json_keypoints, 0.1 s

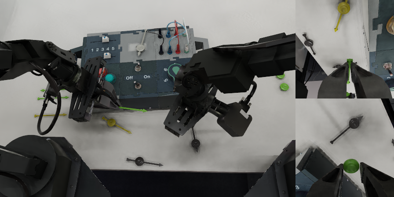R 134 -29 117, 2 5 -100, -83 55 1, 22. L 163 143 114, -8 -47 -88, 99 -16 0, 2. Camera -105 6 706, 44 9 -90, 3 -100 -8
{"right": {"points": [131.5, -35.3, 236.5, 151.0, -41.0, 116.4, 116.2, -17.9, 116.9]}, "left": {"points": [172.4, 199.4, 219.2, 174.4, 141.4, 113.5, 152.2, 145.0, 113.5]}}

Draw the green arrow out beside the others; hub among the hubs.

{"right": {"points": [144.1, -56.8, 239.8, 161.3, -64.1, 119.7, 131.0, -40.1, 120.1]}, "left": {"points": [187.0, 229.9, 225.1, 189.8, 173.0, 118.9, 170.0, 175.6, 119.0]}}
